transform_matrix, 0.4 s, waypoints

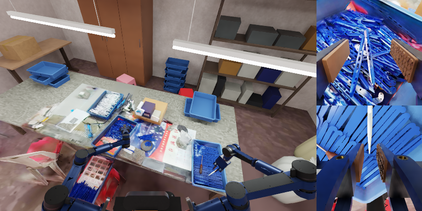R 317 -541 127, -7 12 -99, -87 -49 0, 17. L 763 286 90, 73 23 -64, 29 -96 0, 55. Camera -105 -18 1298, 71 -3 -71, -1 -100 3
right matrix: 0.483 -0.873 -0.068 0.317 -0.865 -0.488 0.116 -0.541 -0.135 0.003 -0.991 0.127; gripper: 0.017
left matrix: 0.616 0.292 0.732 0.763 0.185 -0.956 0.225 0.286 0.766 -0.003 -0.643 0.090; gripper: 0.055

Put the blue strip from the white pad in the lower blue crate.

right matrix: 0.484 -0.873 -0.067 0.317 -0.865 -0.489 0.117 -0.541 -0.135 0.002 -0.991 0.127
left matrix: 0.615 0.292 0.733 0.763 0.186 -0.957 0.225 0.285 0.766 -0.002 -0.642 0.102; gripper: 0.058
